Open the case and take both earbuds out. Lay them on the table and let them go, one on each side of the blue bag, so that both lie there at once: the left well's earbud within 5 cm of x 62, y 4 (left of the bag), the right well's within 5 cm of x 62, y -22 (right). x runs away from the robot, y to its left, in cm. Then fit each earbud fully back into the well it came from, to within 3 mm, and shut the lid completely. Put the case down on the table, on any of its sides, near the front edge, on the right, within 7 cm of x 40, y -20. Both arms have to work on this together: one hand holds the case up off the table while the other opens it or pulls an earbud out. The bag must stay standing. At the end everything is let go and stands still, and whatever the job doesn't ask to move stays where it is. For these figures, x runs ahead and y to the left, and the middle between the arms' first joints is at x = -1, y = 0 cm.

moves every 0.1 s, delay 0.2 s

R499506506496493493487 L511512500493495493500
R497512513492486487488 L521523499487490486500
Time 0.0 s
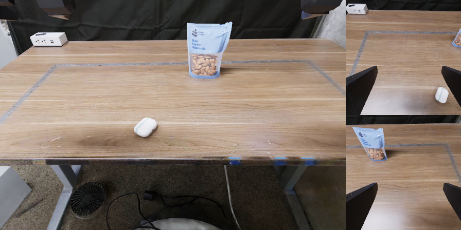C541 R567526342502565576600500498087 L441524342500561579600500500086

R497514516491481484488 L528529498484487484500
R497514515491481485490 L527530498483486486500
R497513516491480485483 L529530499483484489500
R497514516491480486493 L530531499483483490500
R496514515492479487482 L531532499485481493500
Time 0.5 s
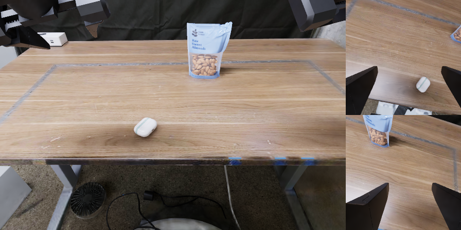C541 R568532349498576565594479528056 L455537341500580560595482524086

R497514515492478488495 L532533499485480495500
R497513516492478489482 L533535499486478498500
R497514516492477489494 L533535499487477500500
R497515516492477490481 L534536499489477504500
R497514516493476491494 L535536498491476506500
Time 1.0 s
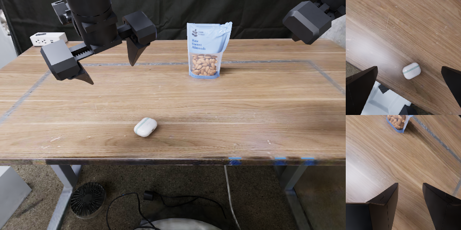C541 R567539357492586551571469564019 L472553340487592536579487560086

R497514516493476492481 L531537500495478508500
R497514516494476492494 L527539501497480508500
R497509510496486495500 L514537502498488505500
R499503503499495499500 L503535503500494502500
L498520503
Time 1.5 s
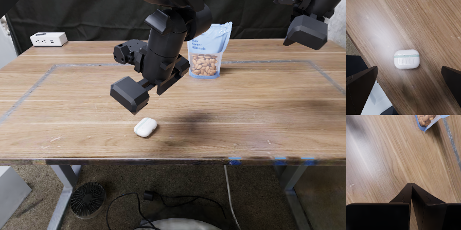C541 R566546364486592536536471589000 L487572340466592519554502584086

L499507501
hold
hold
hold
hold
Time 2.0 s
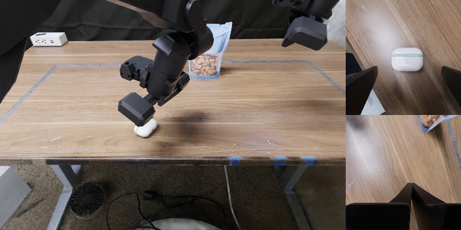C541 R566546364486592536538472588000 L486578341465592520553502585086

L499509501
L497520500501500501500
L496524501
L496521501
L496516503
L495514503
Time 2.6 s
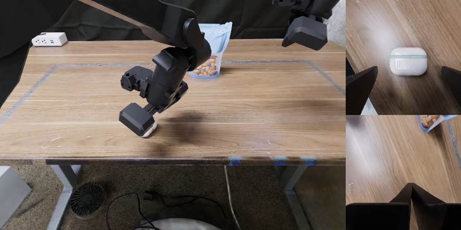C541 R566546364486592536538471588000 L485585341464591521553502585086

L496510503
L497509501
L499505501500501500460
L499502501501500500460
L500500500500500500460
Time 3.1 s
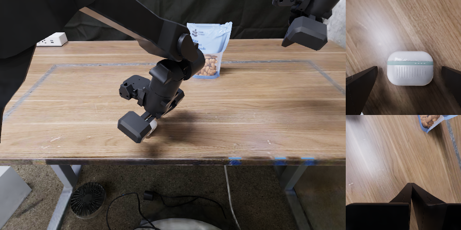C541 R566546364486592536538471588000 L483590342465591521553501585072

L500500500500500501460
L500500500500500500460
L500500500500500500460
hold
hold
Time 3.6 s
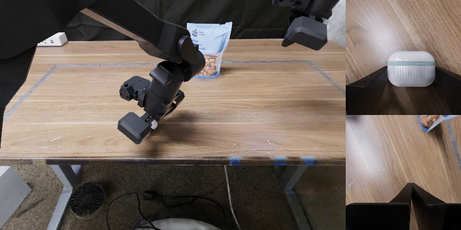C541 R566546364486592536538471588000 L483590342464591521554502584057

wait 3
L501485500500502499490
L501471500500503498490
L507473500503511494490
L512483498504519491490
L515493497505524490490
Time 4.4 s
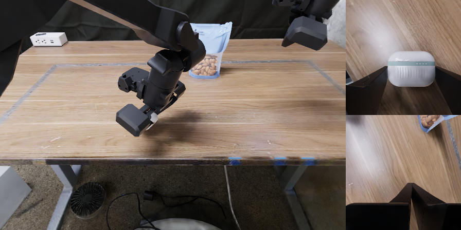C541 R566546364486592536538471588000 L484582341468592523558499581057

L516495496506524490490
L515497496507524491490
L515496497509524491490
L514497497510524493490
L514497497512524494490
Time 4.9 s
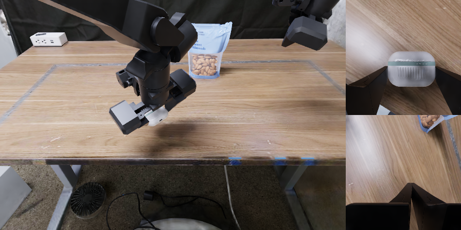C541 R566546364486592536538471588000 L491580339499592540584479550057

L514496497513523495490
L513496497514523496490
L513496497515522497490
L514496496516522497490
L513496497517521498490
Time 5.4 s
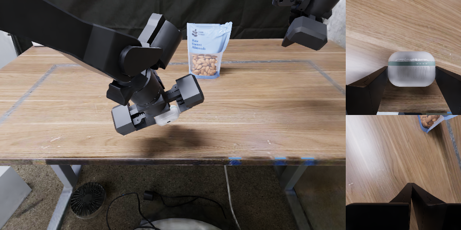C541 R566546364486592536538471588000 L496579338527580554593464507057

L513496497518520499490
L512496497519519500490
L512496497519519500490
R484503487499489497500 L512496496520518500490
R467505474499478494500 L512496497521517501490
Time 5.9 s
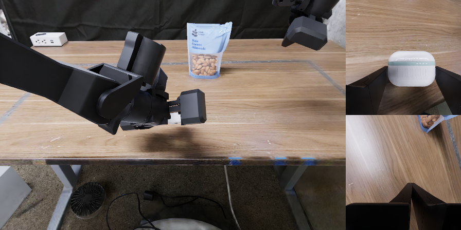C541 R566546364486592536538471588000 L502577337549560563587466464057

R458508467498471493500 L512496497522516502490
R459507466499470493500 L512496496522516502490
R459507467499470494500 L512496496523515502490
R459507467499469494500 L512497496523514502490
R459508467499469494500 L511496496524512502490
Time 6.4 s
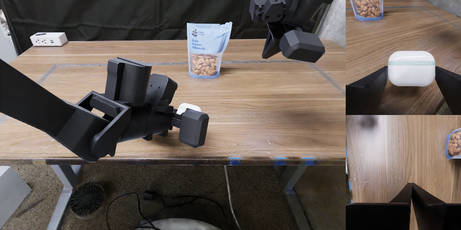C541 R548549350480595526492472596000 L507576337567537564572487432057

R459507466500468495500 L511496496524512502490
R464510472500475496500 L511497496525511503490
R469513478500482497500 L511497496525510503490
R476515486500491498500 L506497498515505502490
R480515490500496500500 L502498499505502501490
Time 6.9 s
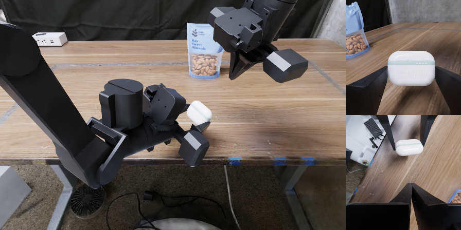C541 R528553337478596515447475581000 L513574336579513559556522420057

R483516493
R483517493
R489510496
R497504498
hold
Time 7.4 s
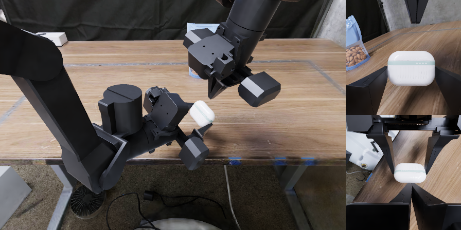C541 R520561333478596514444475579000 L513574336580512558554526420057

hold
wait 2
R496506501499500501500
R492513501497500502500
R490516501497501502500
R491516501497501502500
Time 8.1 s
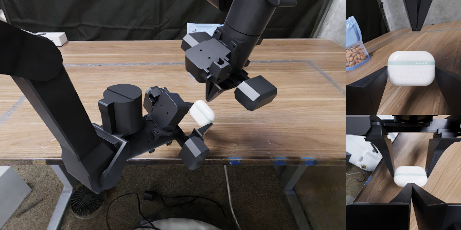C541 R519563333477596513445476580000 L513574336580512558554526420057

R496513501
R500509502
R502505503
R502504503
R504501503
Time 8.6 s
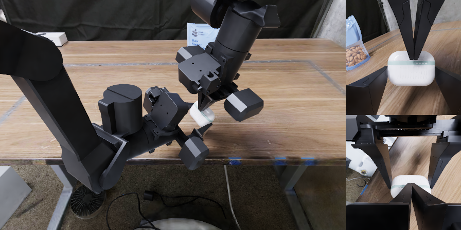C541 R516568333474596510446477581000 L513574336580512558554526420057

R506498503
R507498504
R508498505
R507499505
R507500505
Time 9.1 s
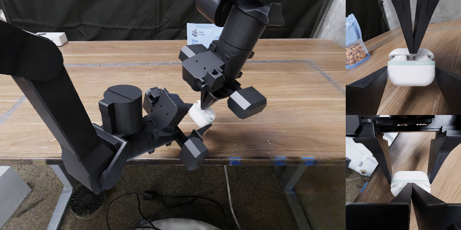C541 R519567335474596510446477581000 L513575336580513559554526420057

R506502504
R505503504
R504504504
R504506504
R503503503
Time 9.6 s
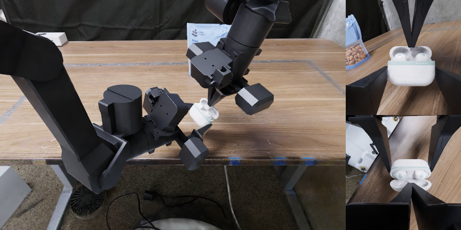C541 R522568337475596511447477581000 L513575336580512558554526420057

R503501501
R502493498499499502514
R502489494498499502507
R500492489497499505524
R499499485495498508514 L500502500
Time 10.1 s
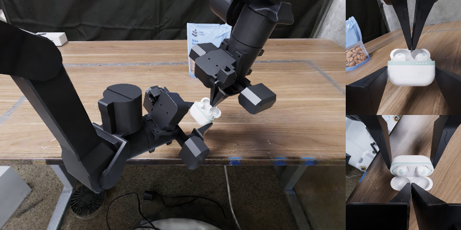C541 R524567337473596509446477581012 L513574336581511558554526420057

R499502490496498506514
R500501497498499503500
hold
hold
hold
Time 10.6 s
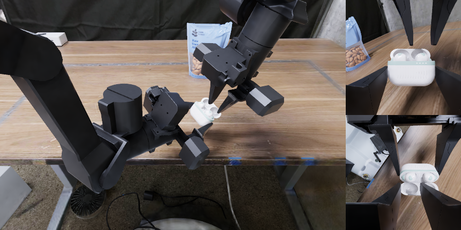C541 R523567333466594504446477581025 L513574336581511558554526420057

hold
R498504500
R497508500499500499500
R497509499
R497506500
R497505500
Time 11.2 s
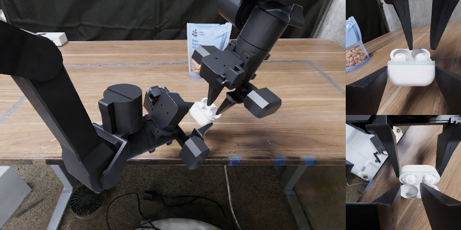C541 R523569333466594503446478581025 L514574336581511558554526420057

R497505499
R499503499500501500488
R500502499500501500488
hold
hold
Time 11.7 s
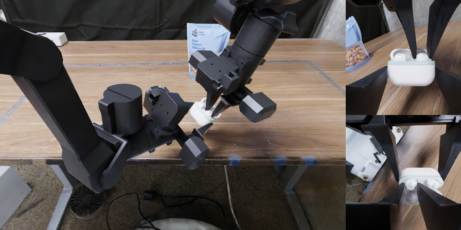C541 R522570333466594504446478581014 L513574336580511558554526420057

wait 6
R502497501
R503494501
R505492502
R506491502
R509487502
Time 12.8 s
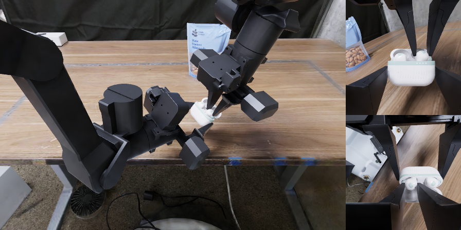C541 R523569333467594504447478582014 L514574336581511558554526420057

R511482503
R516483512501508500500
R518486520501515500500
R520494533501528501500
R520501542502537502500
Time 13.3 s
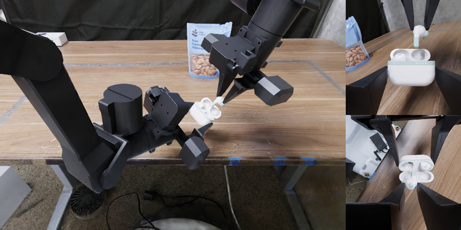C541 R529562338467594508455477586014 L513574336581511558554526420057

R521505545502541503500
R521504546503540504500
R522505544503540506500
R521505544504539508500
R521507543505539510500
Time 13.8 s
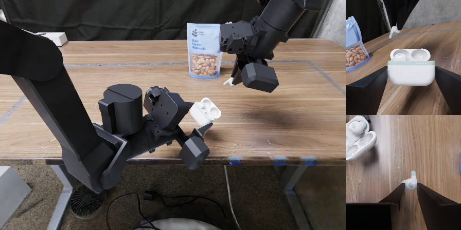C541 R540564358477592531519473594014 L513574336581511558554526420057

R521508542506539511500
R521509540507538513500
R522510539507537514500
R522511538508536516500
R522513537508536517500
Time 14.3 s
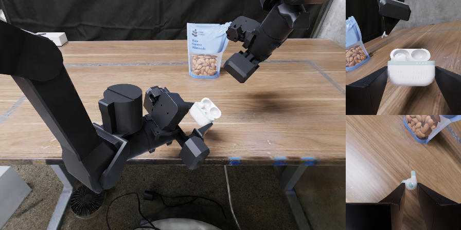C541 R550569377489584553578474557014 L513574336581511558554526420057

R522514536510535519500
R522512536511534520500
R519515532510528518500
R515516529509523515500
R508519521505512509500
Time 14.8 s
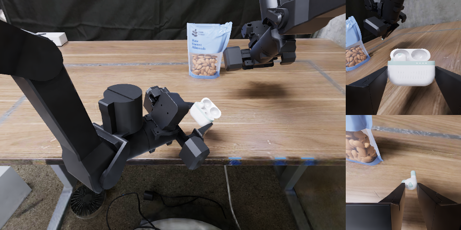C541 R560577395503572569600498498014 L513574336581511558554526420057

R503520514502504503500
R501512506
R500504502
hold
R499498501
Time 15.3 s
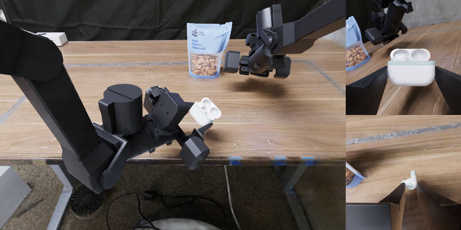C541 R562585401505569572599505487014 L513574336581511558554526420057

hold
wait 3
R500509500
R500519500
R500521499
R500517499
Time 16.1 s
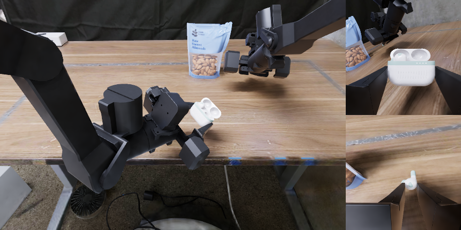C541 R561587401505569573599505488014 L513574336581511558554526420057

R500509500
R500508500
R500505499
R500503499
R500502499499500500516
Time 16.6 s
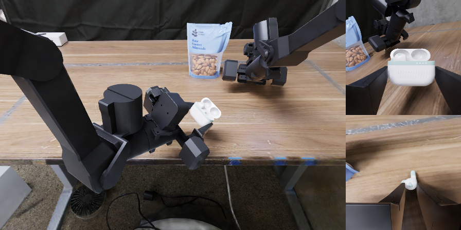C541 R561592401505569572599505488014 L513574336581511558554526420057

R500501500499500500516
R500501500500500500508
hold
hold
hold
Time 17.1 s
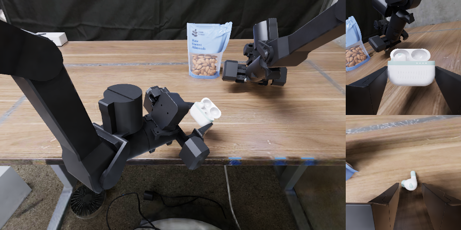C541 R561592401505569572599505488029 L513574336581511558554526420057

hold
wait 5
R500488493
R500475487
R493469479496491494500
R487472474493483488500
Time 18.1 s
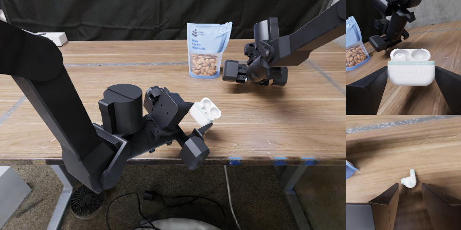C541 R561588399505569572599505488029 L513574336581511558554526420057

R480477470491473483500
R476480469490468481500
R476481468490465481500
R476482468491464481500
R477482467492464483500
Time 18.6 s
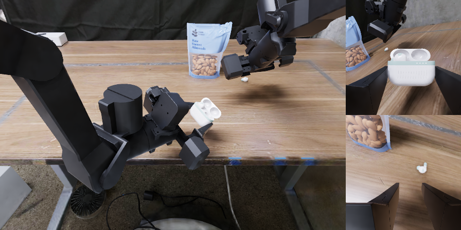C541 R553575384494580560592481534029 L513574336581511558554526420057

R476483466493463485500
R476484465494462487496
R476486464494461488500
R476487462495460489500
R477487461496460491500
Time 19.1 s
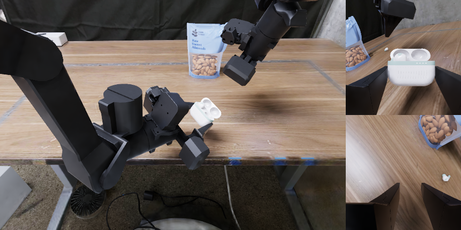C541 R542567368481589540545472585022 L513574336581511558554526420057

R476489460497460493500
R477489460497460495500
R476489459498459496500
R477490459498459498500
R478499468499469499500
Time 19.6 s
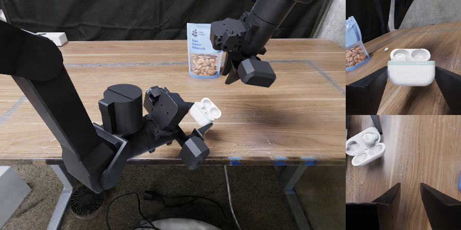C541 R530560349470594516476477594025 L513574336581511558554526420057

R479507477499479500500
R483515487499491500500
R486518493500497500500
R492512498
R498503500
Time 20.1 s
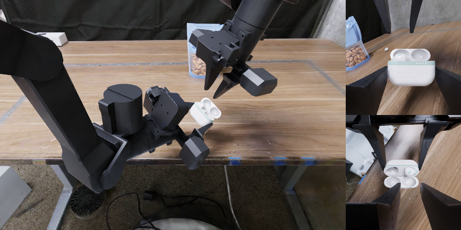C541 R520564339466594503446478581025 L513574336581511558554526420057

hold
hold
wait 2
R498504500
R496508500
R496509499
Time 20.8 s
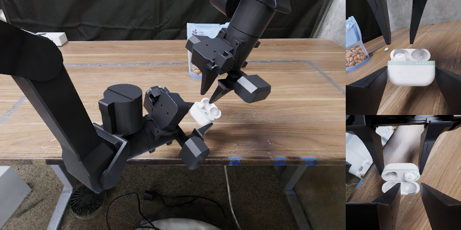C541 R520565339466594504447478582025 L513574336581511558554526420057

R497507500
R498506500
R497506499
R498503499500499500487
R499501500500499500487
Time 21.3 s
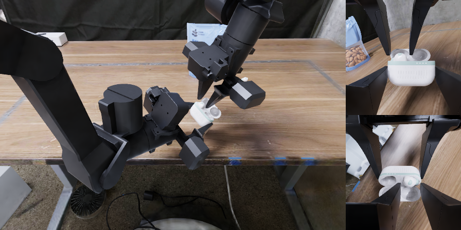C541 R518568339466594504446477581025 L513574336581511558554526420057

hold
hold
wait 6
R502497500
R504495500
R506492502
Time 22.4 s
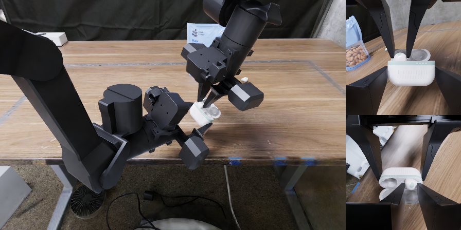C541 R518569339467594503446478581014 L513574336580511558554526420057

R507490502
R510486502
R512482503
R510483516501510500500
R506487529502520500500
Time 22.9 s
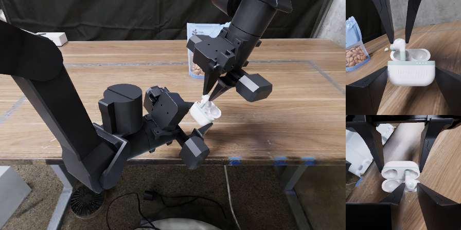C541 R522563340466594504446478581014 L513574336581511558554526420057

R500495543503532501500
R496500551504539503500
R492504554504541506500
R489506553505540508500
R485510549505539512500
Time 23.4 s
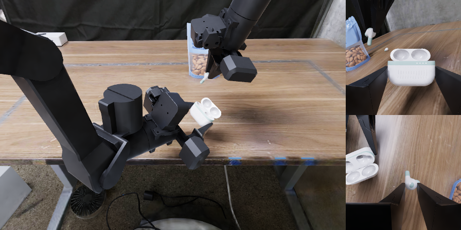C541 R522561361472592527496471596014 L513574336581511558554526420057

R482511547506539514500
R478514545506538517500
R474518542506536520500
R472521540506534523500
R471522538506533524500
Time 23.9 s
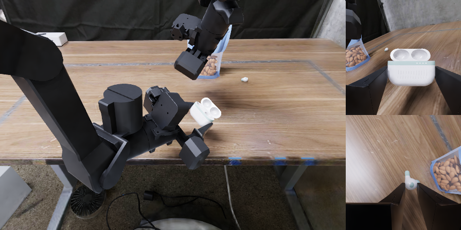C541 R512569383478582554562469572014 L513574336581511558554526420057

R474522533505527522500
R478522528505521519500
R487522520503511511500
R494522513501504504500
R498512506
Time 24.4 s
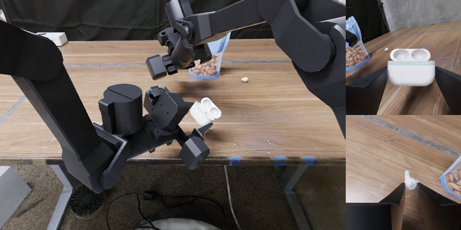C541 R499581398480569570593490536014 L513574336581511558554526420057

R500504502
hold
hold
hold
hold
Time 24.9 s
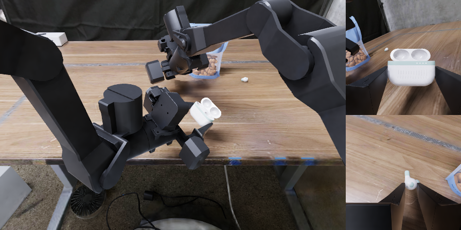C541 R499584400480569570593490536014 L513574336581511558554526420057

R500509500
R499519499
R500518500
R500514499
R501508500
R500507500
R500505500
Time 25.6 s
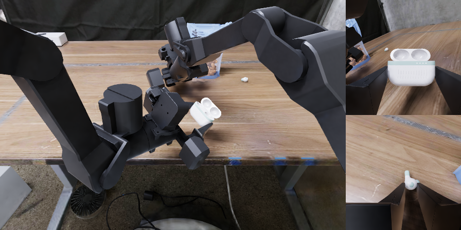C541 R499591399480569570593490536014 L513574336581511558554526420057

hold
R500500500500500500516
R500499500500501500516
R500500500500500500508
hold
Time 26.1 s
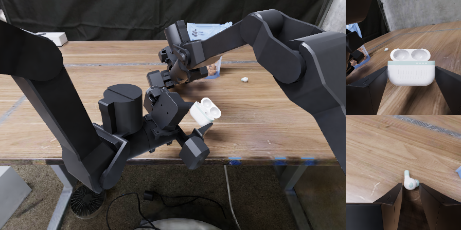C541 R499592399480569570593490536033 L513574336581511558554526420057

hold
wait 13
R501496497499504500500
R501492494499508499500
R500489492499510499500
R500490492500509500500
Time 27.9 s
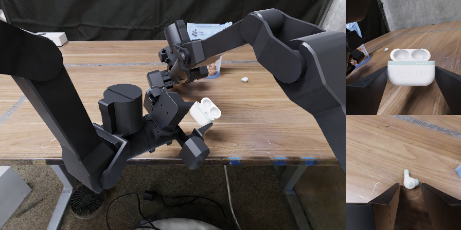C541 R500591398484570570594489532029 L513574336581511558554526420057

R501491493500509500500
R502492493500510500500
R500494495500506500500
R499497498
hold
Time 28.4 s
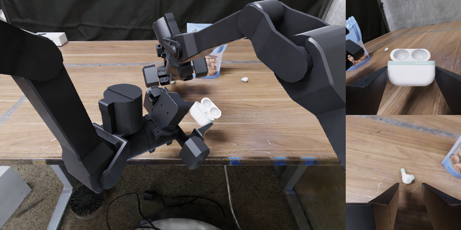C541 R499586395496569572598489517029 L513574336581511558554526420057

hold
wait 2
R500505503502501500500
R498510506504501501500
R497511507505501502496
R498510507504501502500
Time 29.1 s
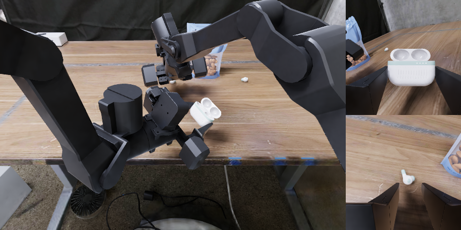C541 R499588397496567574598489516029 L513574336581511558554526420057

R499507506
R500505506
R499504506
R499503506
R499504502500500500487
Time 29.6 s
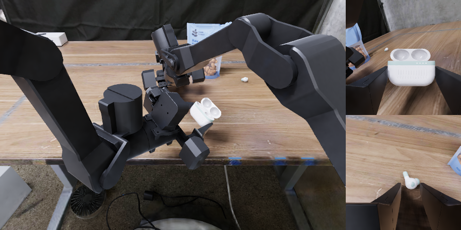C541 R498592400495564576598490515025 L513574336581511558554526420057

R500501500500500500487
hold
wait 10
R501490497
R501479494
R502473490500498498500
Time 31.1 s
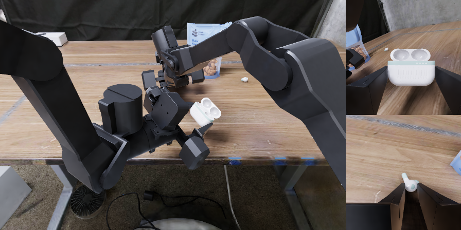C541 R498592400495565576598490515015 L513574336581511558554526420057

R503474488499497496500
R514475478495486488500
R524474469492476480500
R530474464491470477500
R530475463491469478500
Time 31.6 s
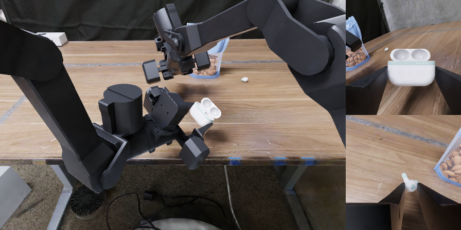C541 R504578391491570571591477534015 L513574336581511558554526420057

R527478460492467480500
R524479459493465482500
R521483456494464485500
R518484454494463487500
R514488451496463489500
